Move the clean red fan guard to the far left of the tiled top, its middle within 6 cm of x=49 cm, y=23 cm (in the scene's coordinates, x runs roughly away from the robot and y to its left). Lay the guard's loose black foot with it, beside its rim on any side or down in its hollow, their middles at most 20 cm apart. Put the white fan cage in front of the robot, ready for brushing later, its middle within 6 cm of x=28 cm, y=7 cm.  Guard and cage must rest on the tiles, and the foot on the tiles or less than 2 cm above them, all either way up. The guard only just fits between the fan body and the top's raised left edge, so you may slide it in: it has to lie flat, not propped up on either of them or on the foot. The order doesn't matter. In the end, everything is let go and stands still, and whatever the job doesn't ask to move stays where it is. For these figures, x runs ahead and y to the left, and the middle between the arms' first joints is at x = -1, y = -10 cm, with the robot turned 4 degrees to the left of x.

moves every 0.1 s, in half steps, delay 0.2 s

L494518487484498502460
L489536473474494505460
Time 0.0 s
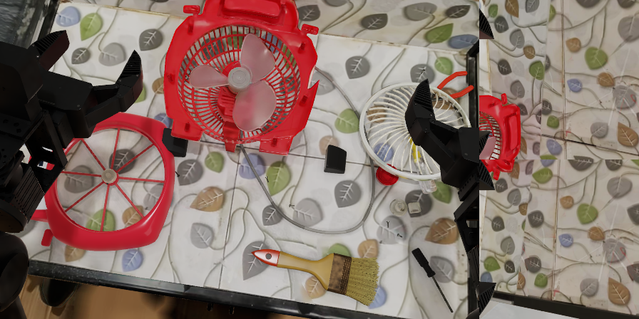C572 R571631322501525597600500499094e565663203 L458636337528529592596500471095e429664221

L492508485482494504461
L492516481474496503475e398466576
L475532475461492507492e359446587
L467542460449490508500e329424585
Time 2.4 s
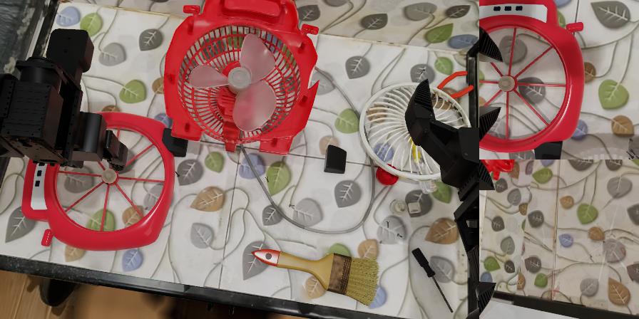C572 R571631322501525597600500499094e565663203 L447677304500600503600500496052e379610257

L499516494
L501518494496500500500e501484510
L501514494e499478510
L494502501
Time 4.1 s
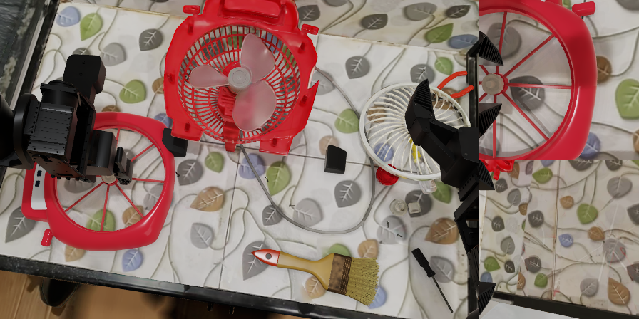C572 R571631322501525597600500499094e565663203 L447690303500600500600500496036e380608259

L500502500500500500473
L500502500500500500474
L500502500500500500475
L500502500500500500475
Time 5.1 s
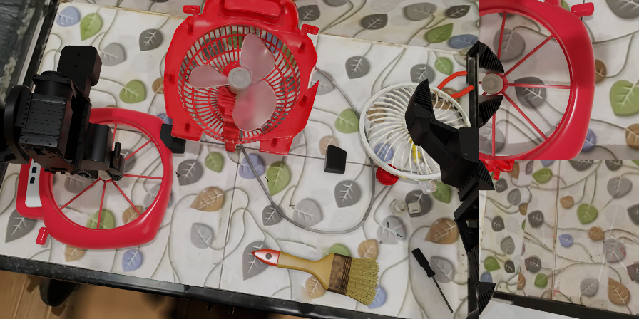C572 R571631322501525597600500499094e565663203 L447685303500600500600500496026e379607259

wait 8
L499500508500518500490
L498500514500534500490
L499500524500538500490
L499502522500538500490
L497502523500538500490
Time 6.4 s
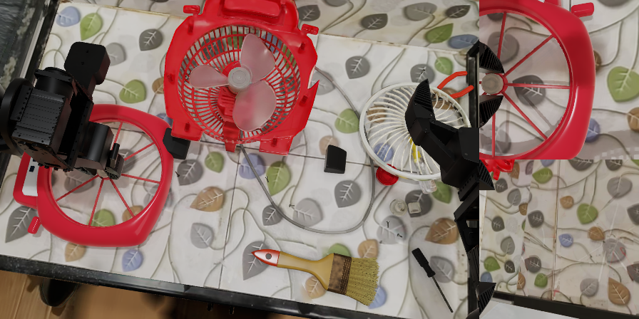C572 R571631322501525597600500499094e565663203 L447685304500600500598500480026e381606262

L496502521500538500490e526488533
L499500522500538500490e526486533
L497500523500538502476
L497500523500538502476
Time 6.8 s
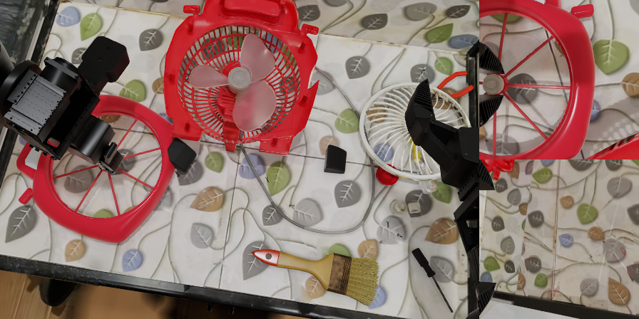C572 R571631322501525597600500499094e565663203 L446685308501600500588499453025e386606268

L499500522500538500476
L501498522500538498490
L502500520500538498490e515462522
L501496524502540500490
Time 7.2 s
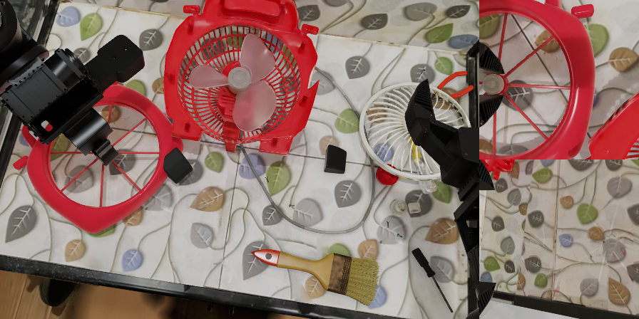C572 R571631322501525597600500499094e565663203 L445685312500600499571500430025e391605273

L499496524502544502490
L499496522500546502490e501454508
L501498522500548502490e499444506
L494498537500548502490
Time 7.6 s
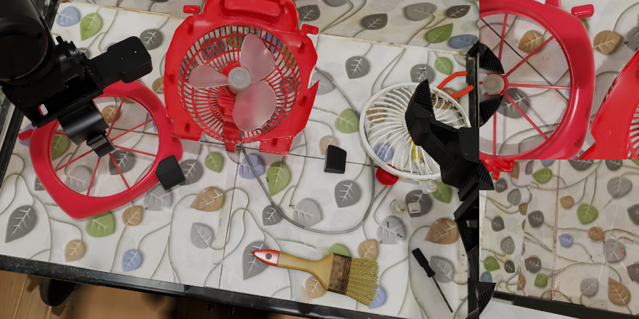C572 R571631322501525597600500499094e565663203 L444685317501600500552499415025e393599276

L485500544500544502490
L483504558502538502490
L482506567500534502490
L482504556500524504490
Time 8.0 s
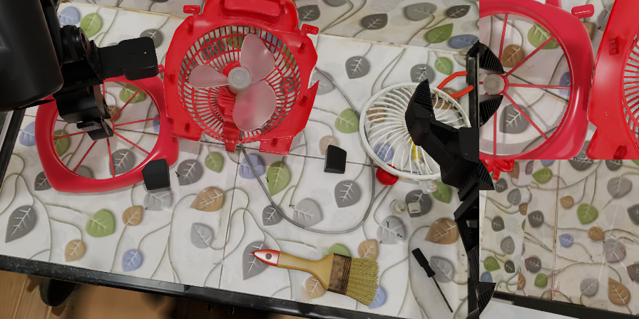C572 R571631322501525597600500499094e565663203 L444685325501600500522500402025e393589277

L482504552500520504490
L488504550500520502490
L486504548500518502490
L491504539500516500490
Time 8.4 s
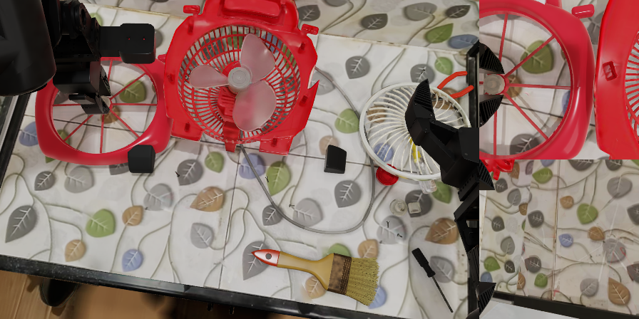C572 R571631322501525597600500499094e565663203 L441686336501600500503500400025e396586279

L493502527500510500490
L494510517500506502490
L495516513500506502490
L495518511
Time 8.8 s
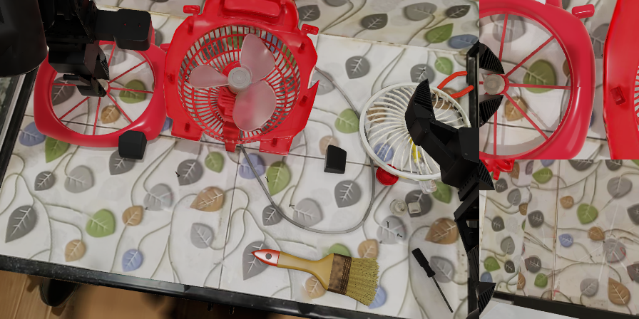C572 R571631322501525597600500499094e565663203 L440686344501600500494500400025e398586280

L495516509498504500490
L498510504
L498512502
L498516500
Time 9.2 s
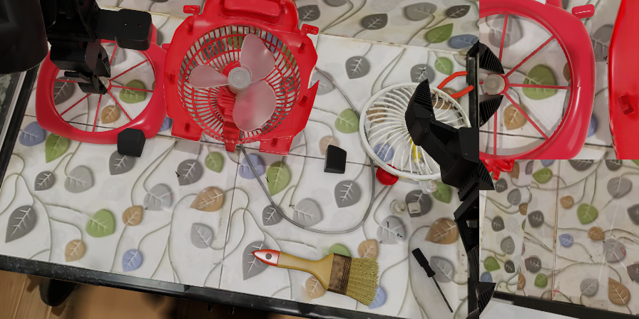C572 R571631322501525597600500499094e565663203 L439688346501600500491500400025e399587281

L500516498
L500510498
L500508498
L500508498
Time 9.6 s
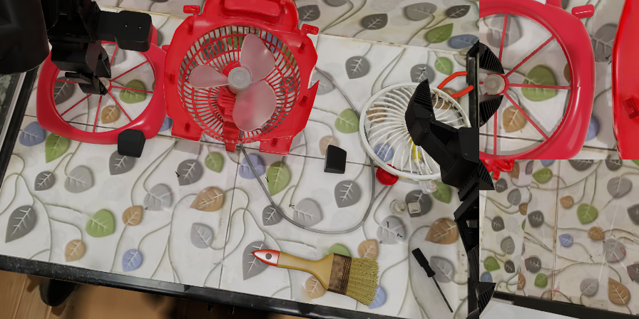C572 R571631322501525597600500499094e565663203 L439689346501600500491500400025e400588282

L500508498
L500508496
L500508496
L500508496
L500508496
L500508496
L500508496
L500508496
L500508496
L500508496
L500506496500502502523
L500506496500502502523
L497466494498502502520
L496424498498500500509
L485396510
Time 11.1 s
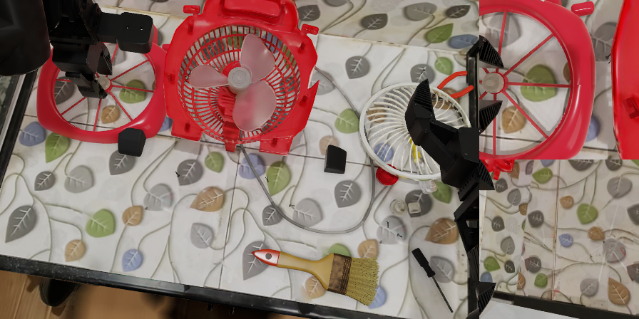C572 R571631322501525597600500499094e565663203 L439689346500600500490500401041e400587281

L475392511
L471392511
L471392509
L481434506e482486482
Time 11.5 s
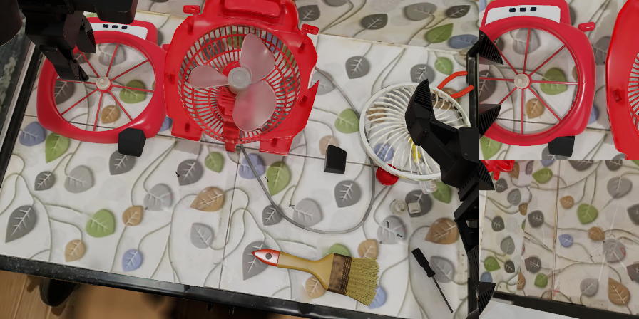C572 R571631322501525597600500499094e565663203 L436670346500600499490499400046e396580278

L493476505e491504493
L502504496
hold
hold
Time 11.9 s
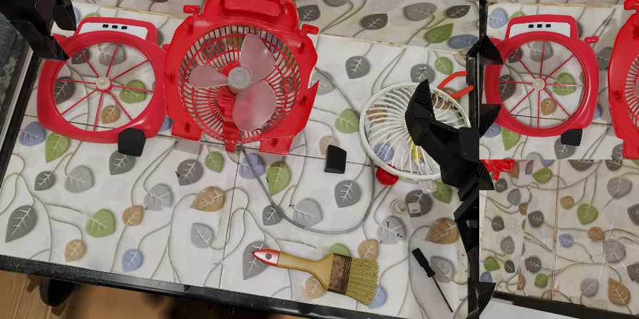C572 R571631322501525597600500499094e565663203 L433659347500600500490500400046e393576275

hold
R485526492494502501471
R472552483490504501472
R459564481488504501475
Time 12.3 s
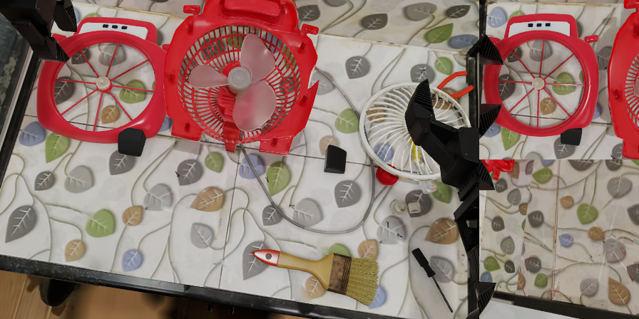C572 R571632322502526597600500498093e564663202 L433659347500600500490500400046e393576275

R459564479486504502487e499498458
R457564479486502502500e505496461
R467566480486504500500
R461566480486504502500
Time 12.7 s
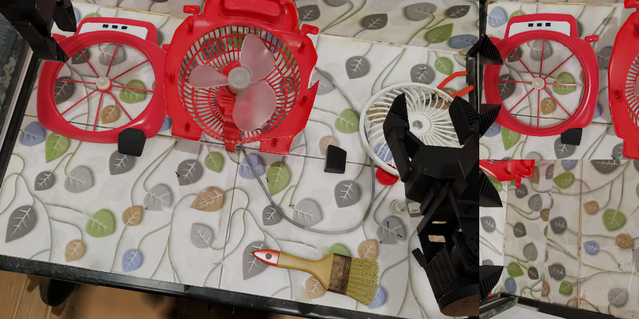C572 R564643318505533594600501494066e562663195 L433659347500600500490500400046e393576275

R459564479488504503500e500494466
R461566478488504501500e508494469
R465570478486504500500
R459566479486502502500
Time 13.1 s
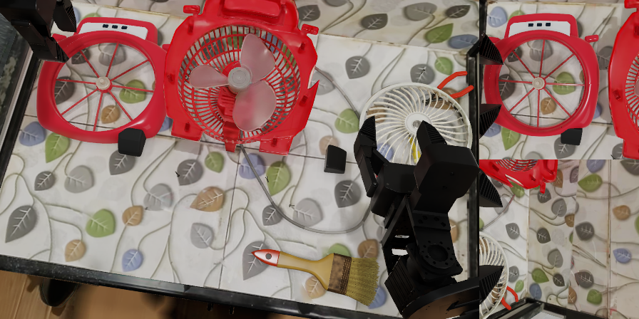C572 R557656314508541591600501490066e561662188 L433659347500600500490500400046e393576275

R459564479486504504500e502496484
R466560482488504501500e511496489
R472552485488502499500
R476542485490502501500
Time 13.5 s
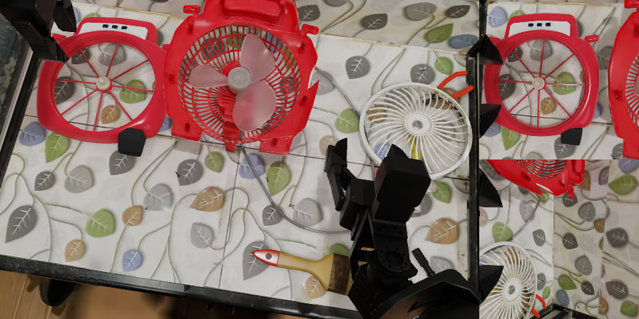C572 R550668310511549586599501487066e560661184 L433659347500600500490500400046e393576275

R480532488494502501500e516498496
R485528490494502501500e526496501
R489522493
R492510499
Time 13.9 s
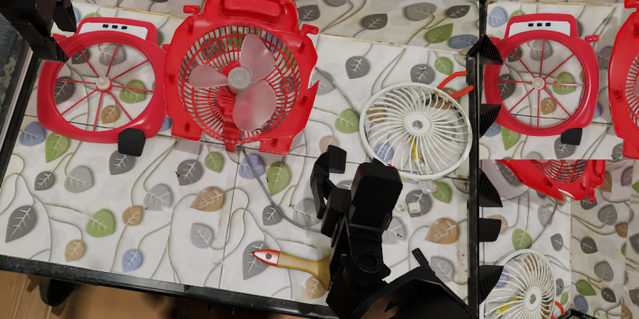C572 R546676308512554583599501485066e561660182 L433659347500600500490500400046e393576275

R494512497498500500500
R493514495e523498507
R493516495496502500500e529498509
R494514497
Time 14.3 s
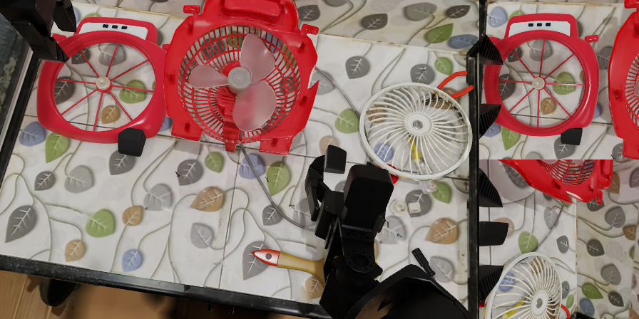C572 R544679307512556582599501485066e563660183 L433659347500600500490500400046e393576275

R492508499
R496506498
R500504498e511500505
Re511500505
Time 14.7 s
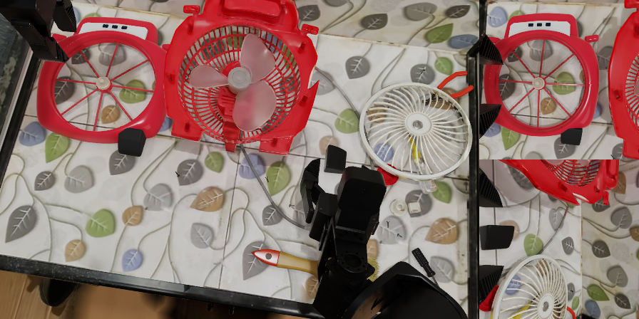C572 R543681306513557581599501484066e566660183 L433659347500600500490500400046e393576275

hold
hold
hold
R501516508
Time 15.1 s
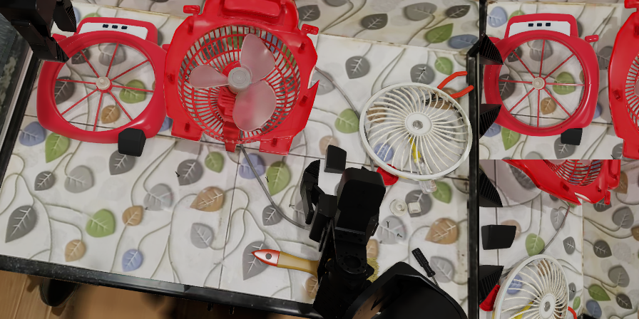C572 R543681306513557581599500484066e568660184 L433659347500600500490500400046e393576275

R504532518498498498500
R504540520
R504534520e526498515
R502536516e526496515
R504536516
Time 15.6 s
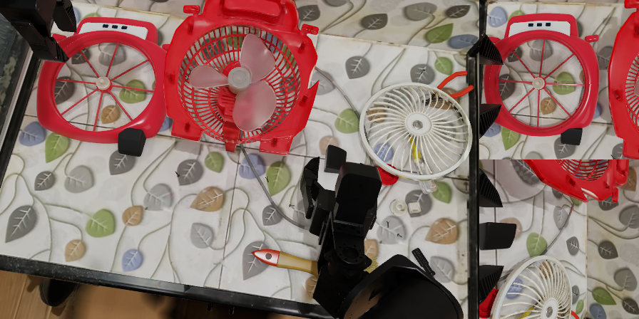C572 R543687309512557581599500485066e569660186 L433659347500600500490500400046e393576275

R499522508500500500460
R498508502500500500460
R498500500500498502460
R498500500500498502460
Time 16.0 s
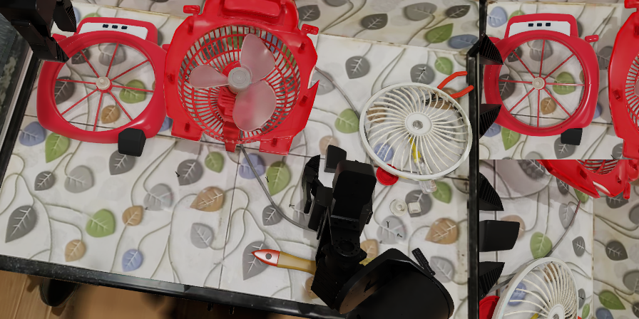C572 R544692312513557581599500485049e572660188 L433659347500600500490500400046e393576275

R500500500500500500467
R502500500500500500467
R502500500500500500468
R500476496
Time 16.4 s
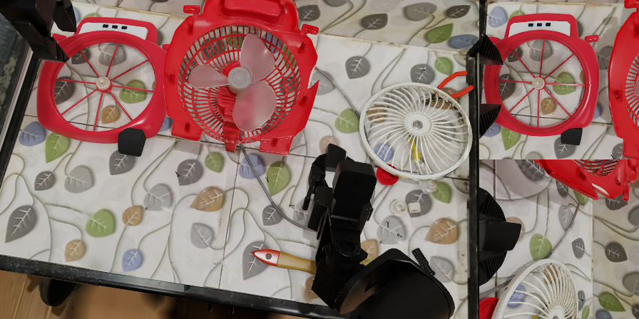C572 R544692312512557581599500485033e572660188 L433659347500600500490500400046e393576275

R499450492
R499434494
R499432494
R502458498e507500511
R502482502e513498509
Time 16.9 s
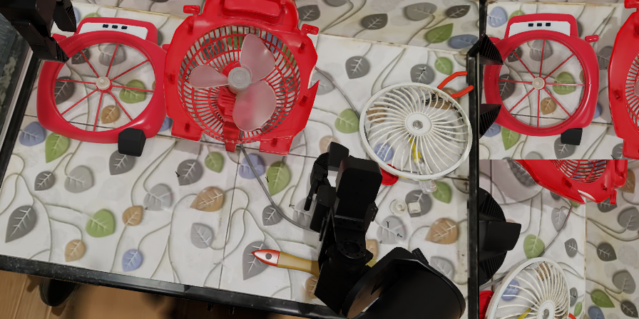C572 R543683310512558581599500486033e571660188 L433659347500600500490500400046e393576275

hold
hold
hold
hold
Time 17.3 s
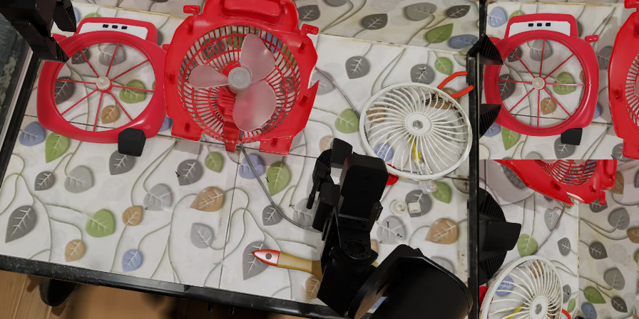C572 R543680310512557581599500485033e573660189 L433659347500600500490500400046e393576275

R489496477500484500490
R476494452500468500490
R477494438500462498490
R476494436500460498490
R471494441500460498490
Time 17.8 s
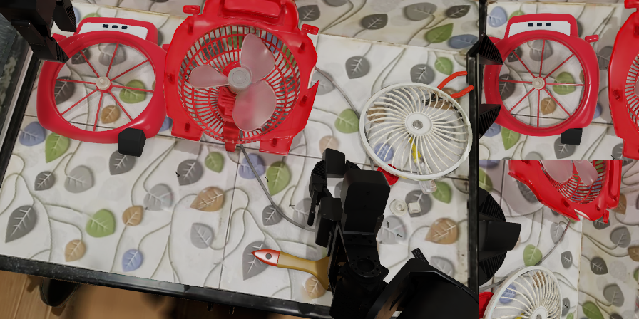C572 R540679304499557582600500501033e581656185 L433659347500600500490500400046e393576275

R465496446500462500490
R453496457500462500490
R441500465500460498490
R429500480500468500490
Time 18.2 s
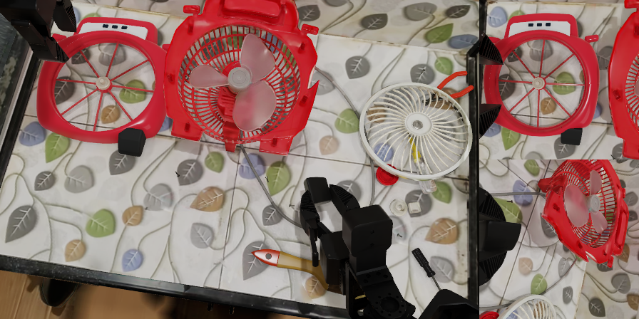C572 R532678293476557579596500529033e596646180 L433659347500600500490500400046e393576275

R426500491500476500490
R427500496500478500490
R428500502500480500490
R427502509500482500490
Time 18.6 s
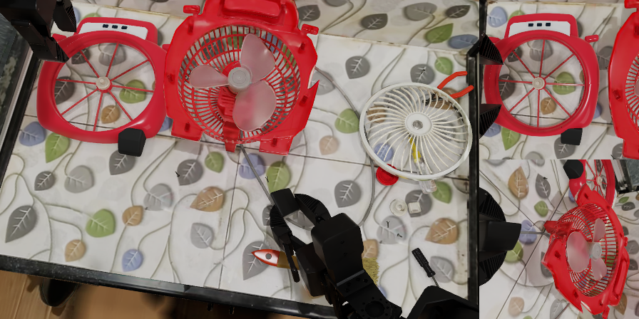C572 R519678289460558572587500549033e599645186 L433659347500600500490500400046e393576275

R425500509500484502490
R425502513500486502490
R425504515500486500490
R427504515500486500490
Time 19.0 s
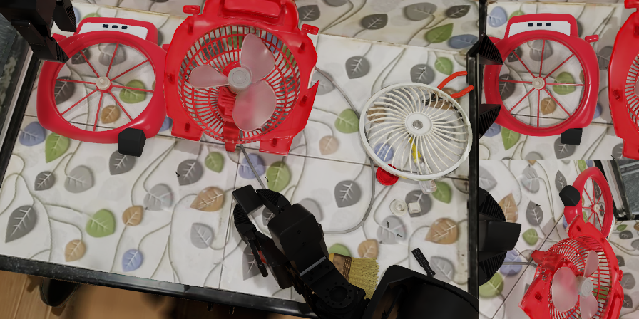C572 R504678290452557566581500559033e593651197 L433659347500600500490500400046e393576275

R427502515500486500490
R425504517500486500490
R425502517500486500490
R427504517500486500490
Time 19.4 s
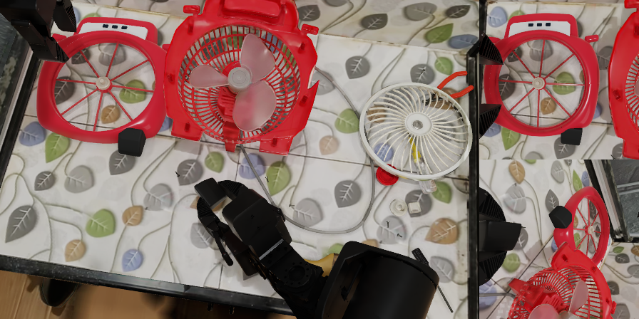C572 R490679293446557562575500566033e585656207 L433659347500600500490500400046e393576275

R427504517500486500490
R429504514500486500490
R429504514500486500490
R427504517500486500490
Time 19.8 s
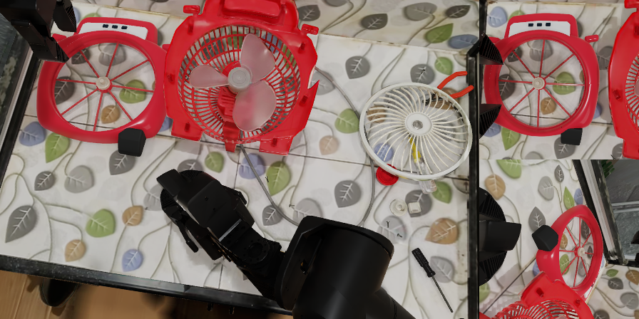C572 R475680297440557556568500573033e576658218 L433659347500600500490500400046e393576275

R427504517500488500490
R427504517500488500490
R427504515500486500490
R429504516500486500490
